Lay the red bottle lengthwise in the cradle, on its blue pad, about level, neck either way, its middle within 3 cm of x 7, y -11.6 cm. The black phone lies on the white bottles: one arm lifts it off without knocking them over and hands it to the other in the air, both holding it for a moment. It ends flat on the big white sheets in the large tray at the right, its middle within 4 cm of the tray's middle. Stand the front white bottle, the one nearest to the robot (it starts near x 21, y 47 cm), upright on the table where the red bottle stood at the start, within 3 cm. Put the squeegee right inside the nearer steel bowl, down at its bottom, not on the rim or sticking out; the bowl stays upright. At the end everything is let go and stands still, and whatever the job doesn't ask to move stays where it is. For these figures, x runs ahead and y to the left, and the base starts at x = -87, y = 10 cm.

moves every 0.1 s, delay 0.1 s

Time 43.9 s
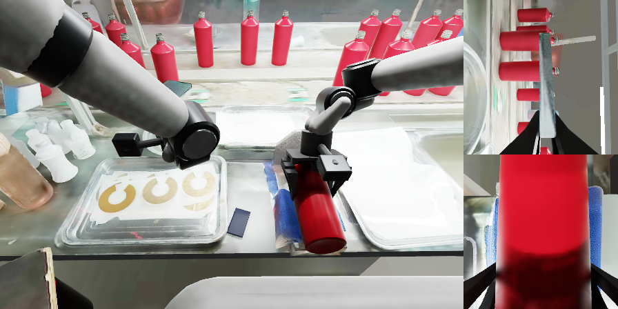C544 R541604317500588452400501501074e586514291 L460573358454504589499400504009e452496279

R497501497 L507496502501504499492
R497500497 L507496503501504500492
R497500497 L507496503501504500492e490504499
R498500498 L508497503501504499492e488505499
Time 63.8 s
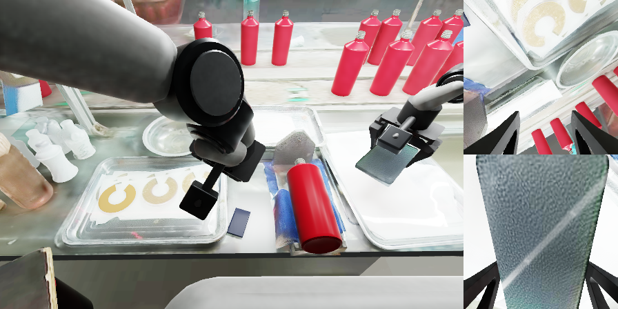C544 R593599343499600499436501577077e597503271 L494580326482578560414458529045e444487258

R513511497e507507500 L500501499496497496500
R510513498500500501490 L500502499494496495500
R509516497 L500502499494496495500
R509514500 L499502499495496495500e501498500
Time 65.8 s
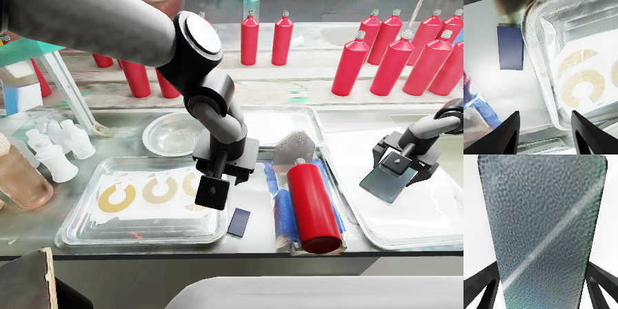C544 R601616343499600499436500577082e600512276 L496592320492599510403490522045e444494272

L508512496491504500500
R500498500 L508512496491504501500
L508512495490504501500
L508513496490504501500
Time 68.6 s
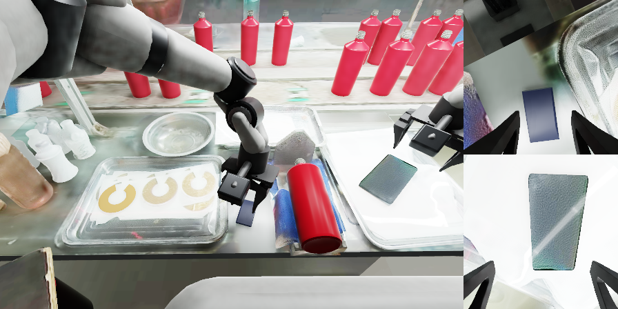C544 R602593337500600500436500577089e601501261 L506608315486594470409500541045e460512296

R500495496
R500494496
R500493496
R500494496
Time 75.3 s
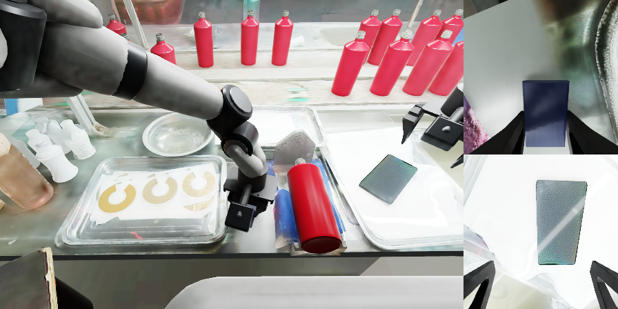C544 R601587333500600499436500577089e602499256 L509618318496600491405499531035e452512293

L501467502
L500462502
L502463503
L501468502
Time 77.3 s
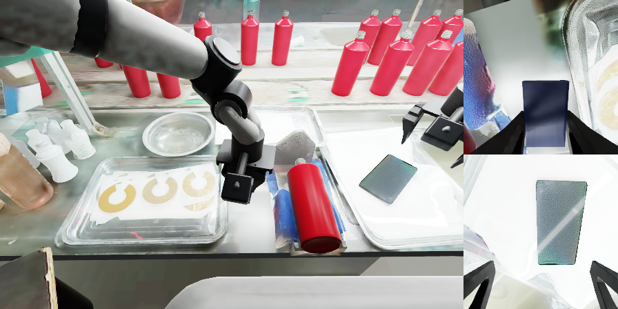C544 R601587333500600499436500577089e602499256 L506600322498600495402500522035e449502286

L489499513503491499490
L491498512502492499490
L491498512502492499490
L490499513503491499490
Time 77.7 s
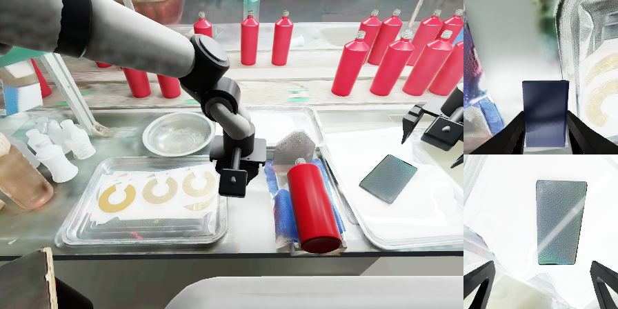C544 R601587333500600499436500577089e602499256 L503600326500600497401500512035e447502284

L489499514503491500490
L489498515503491500490
L491498513503492499490
L489498513503492499490
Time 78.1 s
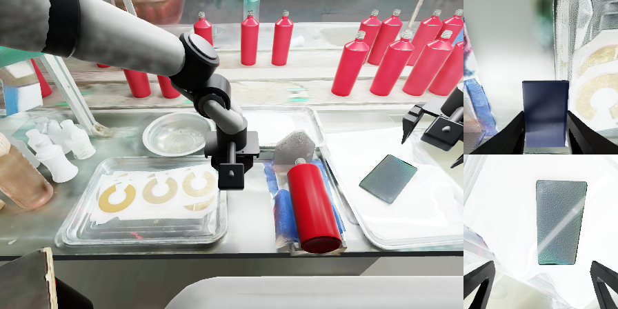C544 R601587333500600499436500577089e602499256 L500599331501600501400501501035e446502283

L489499513503491499490
L489498515503490499490
L488499514503491499490
L490499512503492499490
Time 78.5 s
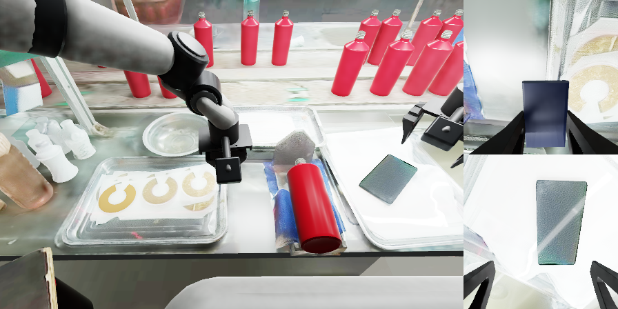C544 R601587333500600499436500577089e602499256 L496599335502600504401502490035e444502281

L490499512503492499490
L490499513502491499490
L489499514503491499490
L488499515503491499490
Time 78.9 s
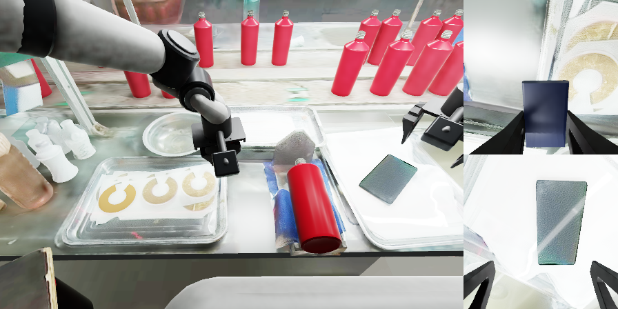C544 R601587333500600499436500577089e602499256 L493598340502600508402504479035e443502281

L490500511502492499490
L490500512502492499490
L490500512503491499490
L488500514503490499490
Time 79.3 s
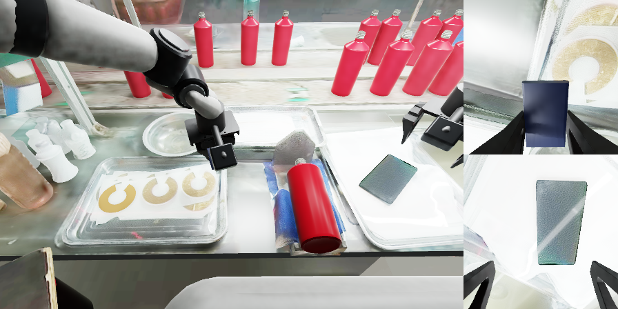C544 R601587333500600499436500577089e602499256 L490598345502599512405506470035e442502280

L488500513503491499490
L490501511502492499490
L490500511502492499490
L489500513503492499490
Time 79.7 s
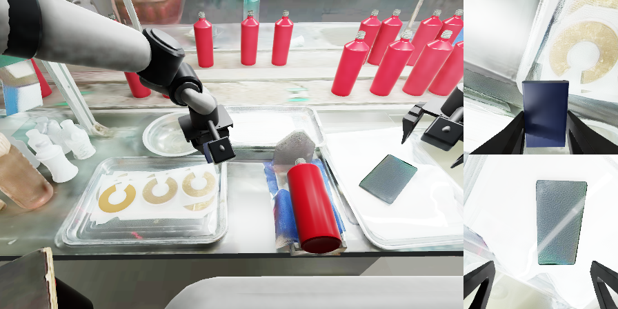C544 R601587333500600499436500577089e602499256 L486597349501599515409508459035e441503280

L488499514503491499490
L489499514503491499490
L490500512503492499490
L490500512503492499490e495505500
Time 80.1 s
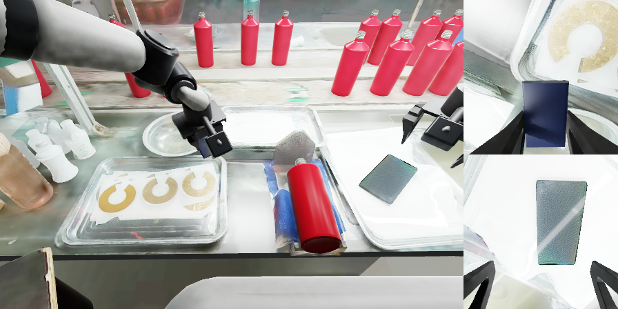C544 R601587333500600499436500577089e602499256 L482597353500598518414509450035e440503280

L490500513503491498490
L489500513503491499490
L489500512502491500490
L490499512502492499490
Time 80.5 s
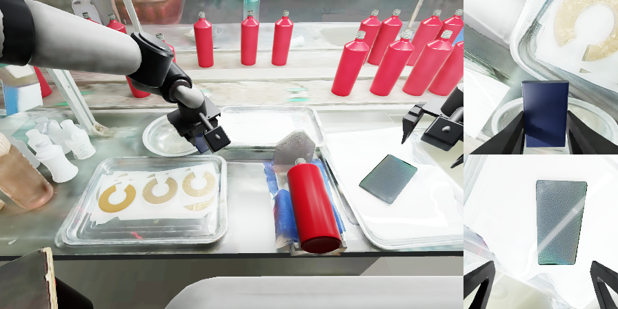C544 R601587333500600499436500577089e602499256 L479597358500598522420513441035e439505280

L490499512502493499490
L490500512503492499490
L489499514503491499490
L490498514503491499490
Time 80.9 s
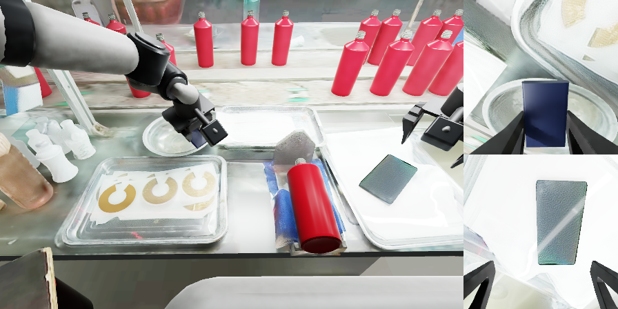C544 R601587333500600499436500577089e602499256 L476597362498597524427515433035e439505280

L491499513503492500490
L491501512503493499490
L491502513503493499490
L491503514503492499490
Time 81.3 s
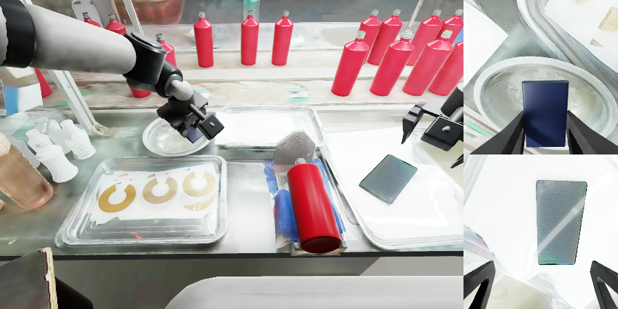C544 R601587333500600499436500577089e602499256 L471597366495596527435518426035e439506281

L493503514503493499490
L495502513503494499490
L495505512503495499490
L495508512503496499490
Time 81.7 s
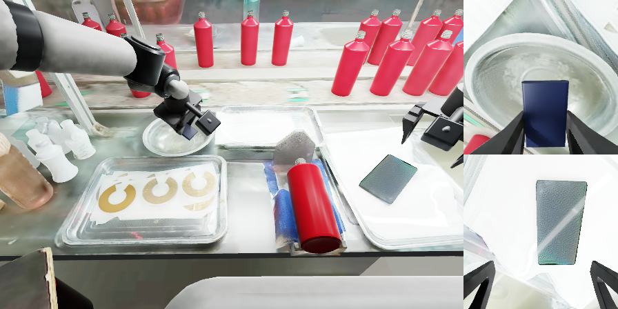C544 R601587333500600499436500577089e602499256 L468598370493595529442520421035e439508283

L494510512503496499490
L493509512503496499490
L495506510502497499490
L496508509
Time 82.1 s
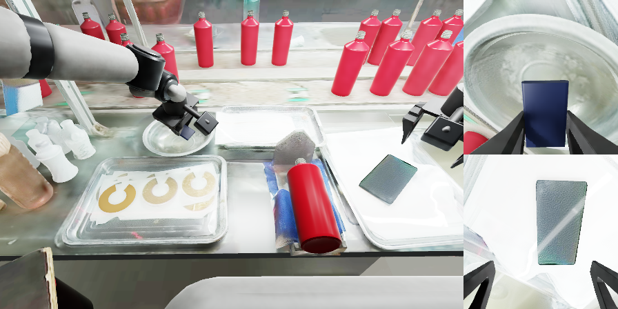C544 R601587333500600499436500577089e602499256 L465601374493595530447522418035e439511285

L497509508502499500490
L497510507
L498509506502499500490
L496508507
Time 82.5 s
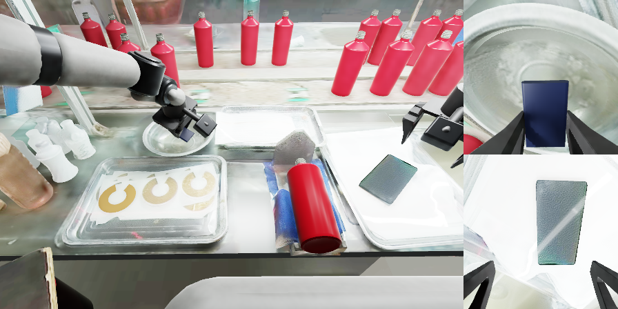C544 R601587333500600499436500577089e602499256 L464605375493595530449522417035e440514287

L497507507
L498505507
L500503506
L500503505
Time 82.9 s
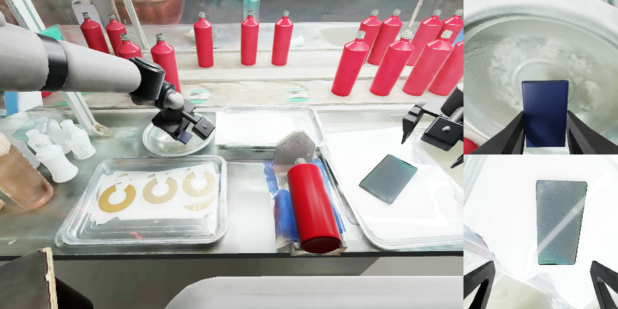C544 R601587333500600499436500577089e602499256 L462608376492595530450523416035e440515288

L500503505
L499504505
L500504505
L500504505
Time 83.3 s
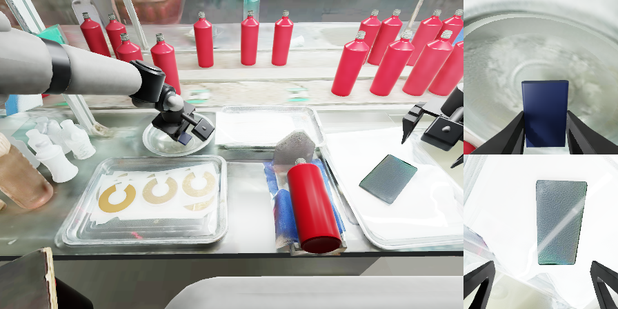C544 R601587333500600499436500577089e602499256 L462609377492595530450523416035e440517289

L500503505
L500503505
L500503505
L500504505
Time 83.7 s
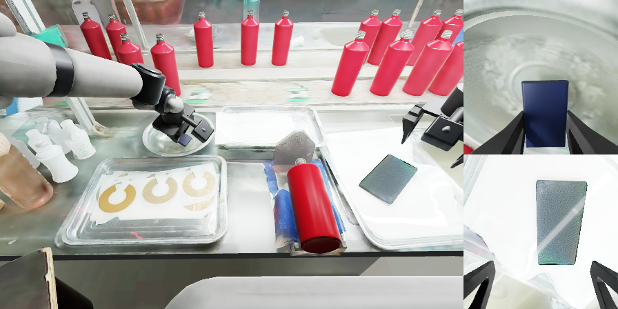C544 R601587333500600499436500577089e602499256 L461611377492595530450523416035e440518289

L499504505
L500504505
L500503505
L500503505
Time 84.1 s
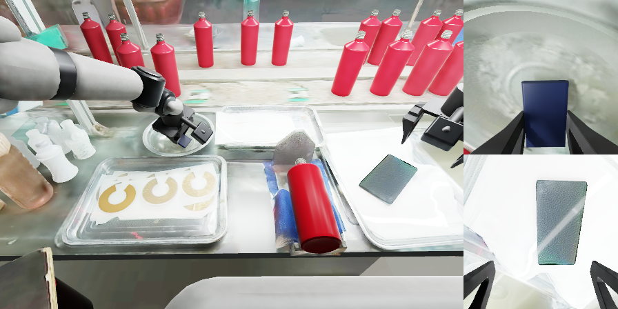C544 R601587333500600499436500577089e602499256 L461613378492595530450523416035e440519290

L501501504
L501500504
L501499504502501500515
L501499503502501500515
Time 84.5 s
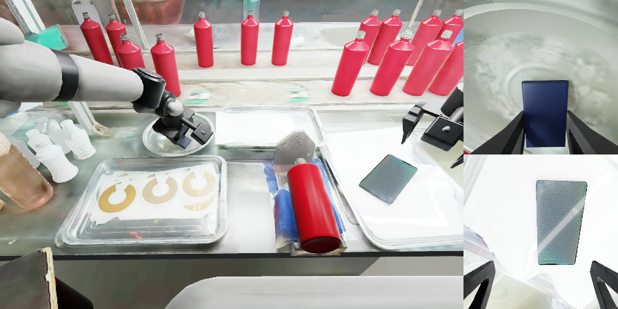C544 R601587333500600499436500577089e602499256 L460614378492595530450523416035e440519290

L501499503502501500514
L501499503
hold
hold
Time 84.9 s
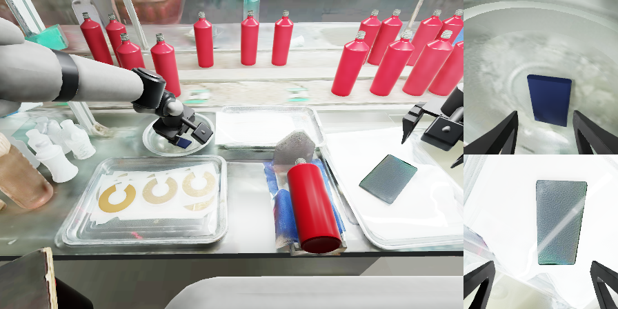C544 R601587333500600499436500577089e602499256 L461613379493594532449524417048e440519290

hold
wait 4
L500485497
L500471493
L496453489500498501500
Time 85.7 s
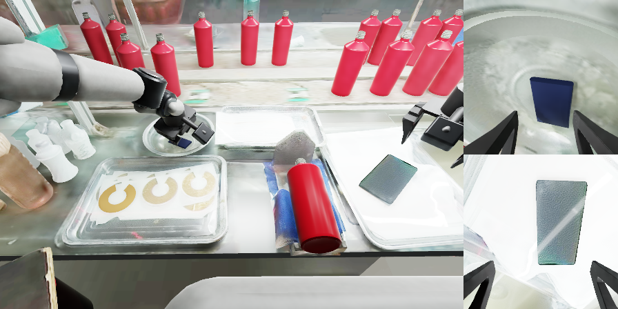C544 R601587333500600499436500577089e602499256 L462611378493594533448525418048e440518289

L487444486499496503500
L471452480499492508500
L459463477499489512500
L465479481498491509500
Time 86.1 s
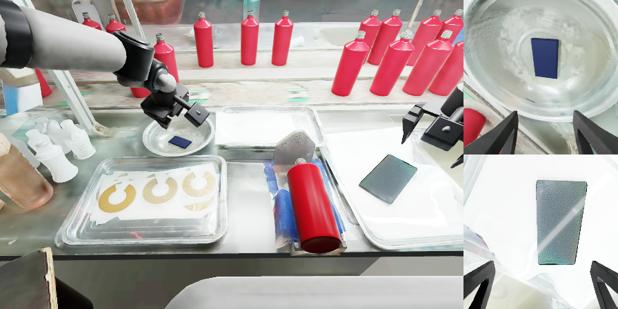C544 R601587333500600499436500577089e602499256 L456593373485593533451522415048e438507281

L478489488499494505500
L485493491499495504500
L486495490498495505500
L485493491499495505500
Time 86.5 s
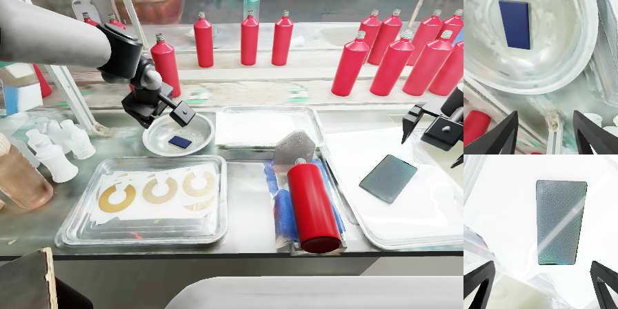C544 R601587333500600499436500577089e602499256 L448590369475592530457517411048e437503276

L485493491499496504500
L484493490499496504500
L488494493499496504500
L488495493498496504500
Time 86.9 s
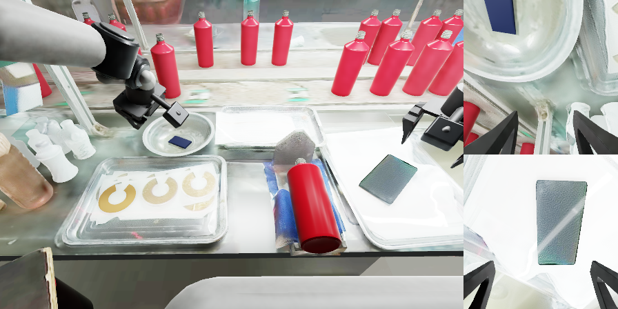C544 R601587333500600499436500577089e602499256 L443588366469591528461515409048e437502274

L487494492498496504500e496498495
L484493491499496505500e495498493
L484494490499495504500
L484494491499495504500
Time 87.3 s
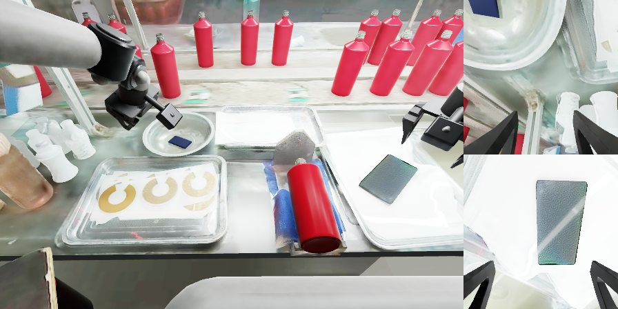C544 R601587333500600499436500577089e602499256 L438587364462589526464512408048e436501273

L485493491499496504500
L484493490499495505500
L488494493499496504500
L490494493499497503500
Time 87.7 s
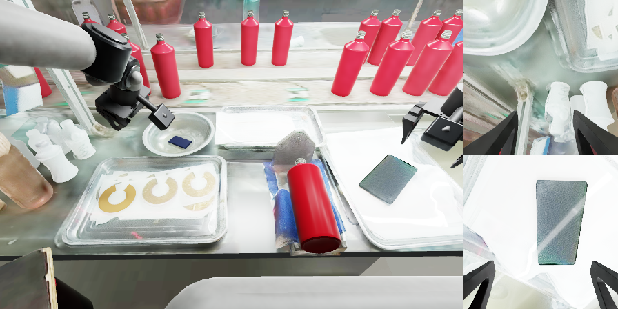C544 R601587333500600499436500577089e602499256 L433585362457587524468510406048e436501271

L487494492499496504500
L484494490499495505500
L484493490499495505500
L485493490498495504500
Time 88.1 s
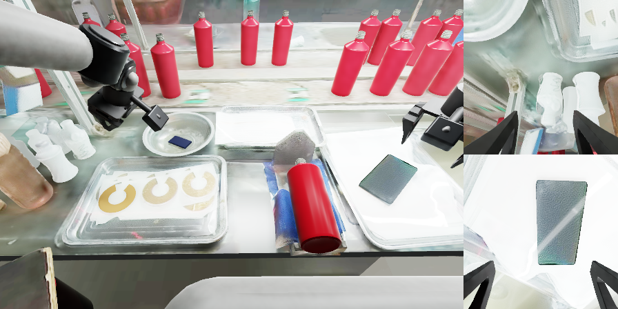C544 R601587333500600499436500577089e602499256 L429584360451585522471508405048e436500270

L484493491499495504500
L484493491499495505500
L488494492499496503500
L489493493499496503500
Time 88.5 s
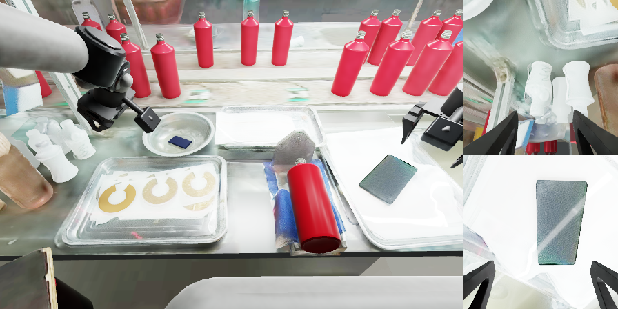C544 R601587333500600499436500577089e602499256 L424583357446582519475506403048e436499269

L486493492499496504500
L483493491499495505500
L483493491499495504500
L484493491499495504500
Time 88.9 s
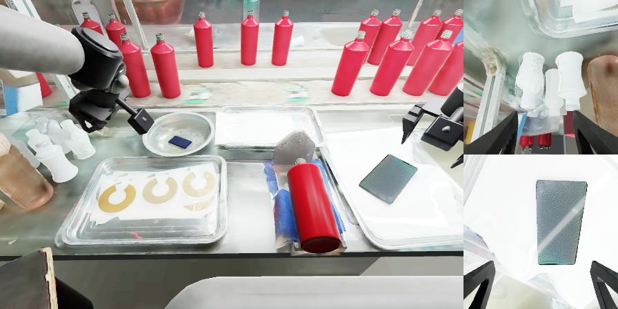C544 R601587333500600499436500577089e602499256 L420582355441579516479504402048e436499269

L483492490499495505500
L482492490499494505500
L488493493500495503500
L487496495500496503500
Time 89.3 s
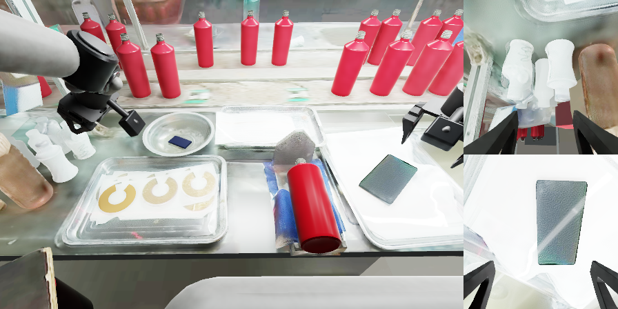C544 R601587333500600499436500577089e602499256 L415580352437576513483502401048e436498268

L485498494499497503500
L482499492499496503500
L483500493499496503500
L483500493499496503500e493504497
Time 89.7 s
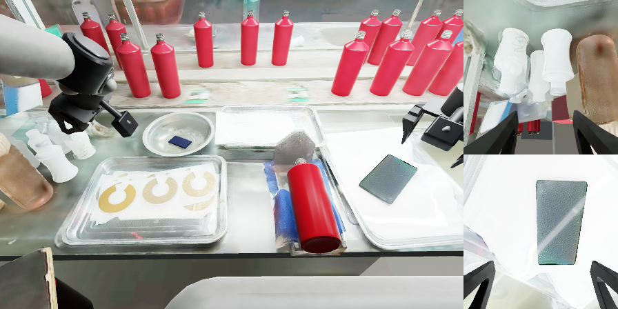C544 R601587333500600499436500577089e602499256 L410580352433574511486502401048e436499268

L484501492499496502500e492505497
L486502491499496501500
L489501493499497501500
L490500494499497502500
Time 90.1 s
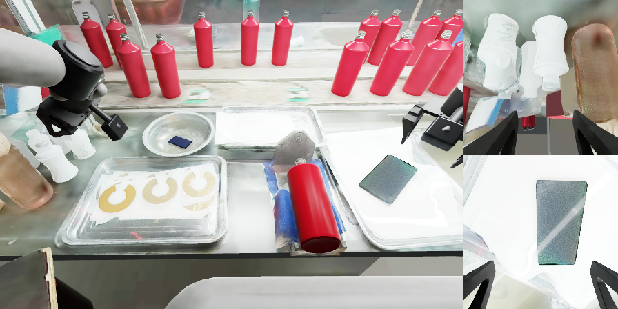C544 R601587333500600499436500577089e602499256 L404580350431572509489501401048e434500267

L492500495
L492501496
L492503496
L491503496
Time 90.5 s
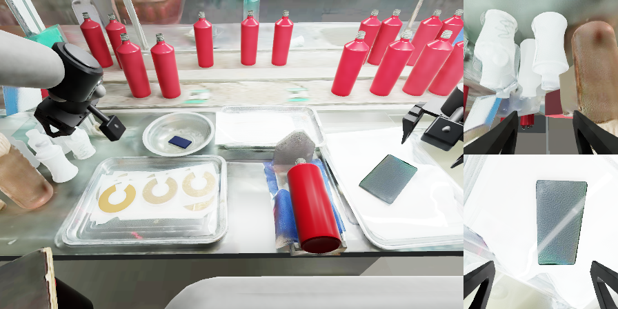C544 R601587333500600499436500577089e602499256 L403581350430571508490502401048e434500267

L492502496
L492502497
L493503498
L493503497
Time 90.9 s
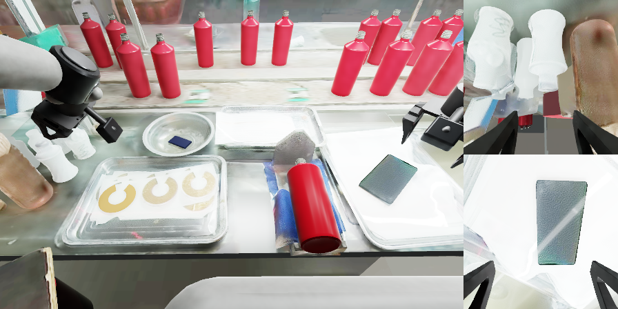C544 R601587333500600499436500577089e602499256 L401582349430571507491501400048e433501268

L493502497
L493502498
L492502498e494504498
L493502498e494504498
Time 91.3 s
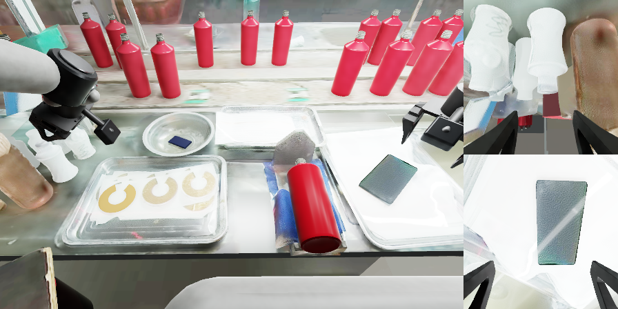C544 R601587333500600499436500577089e602499256 L399583349429570508490501400048e433502268

L493503496
L495503496
L496502497
L496500498
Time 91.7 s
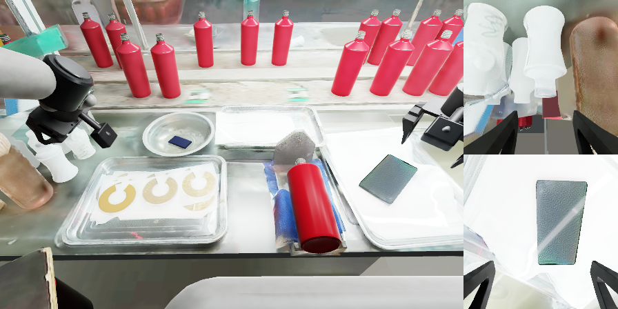C544 R601587333500600499436500577089e602499256 L397585348429570507491500400048e431503268

L497499499
L498498499
L498498499
L498498499
L499498499
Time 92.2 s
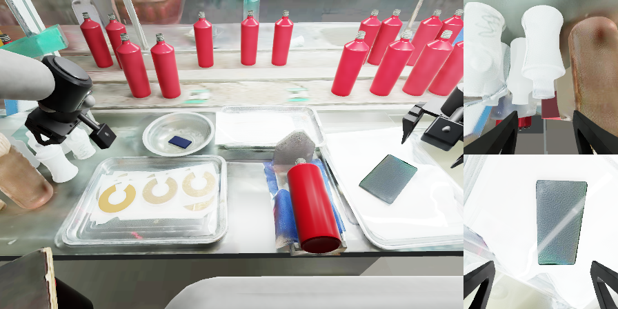C544 R601587333500600499436500577089e602499256 L396585348429571506491500400048e431503268

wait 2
L496503501
L492508501
L489511502
L494509501
